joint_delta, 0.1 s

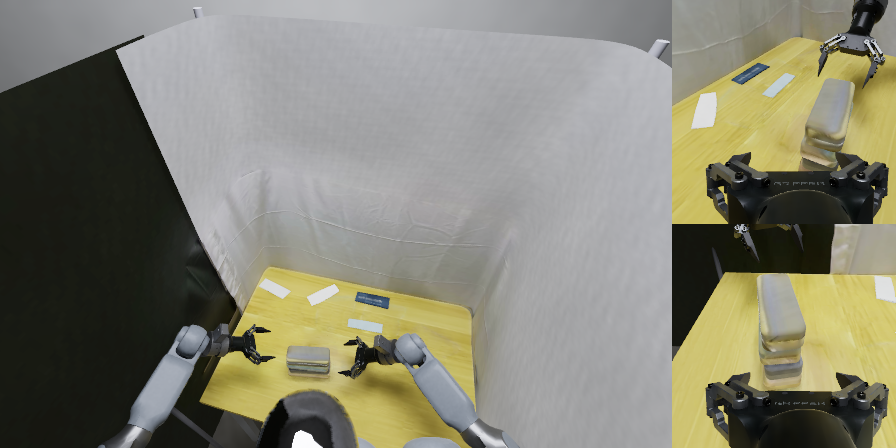R joints -58 44 4 107 13 -28 -55, 402 -82 111, 21 75 -63, 96 -27 0, 102. L joints 56 -34 -12 -95 -25 18 63, 455 166 149, 21 -79 -58, -97 -26 1, 102. Camera -65 -27 1294, 70 -5 -71, -6 -100 1

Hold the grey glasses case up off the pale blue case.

R561488444499489482471500 L438485547546530451577500
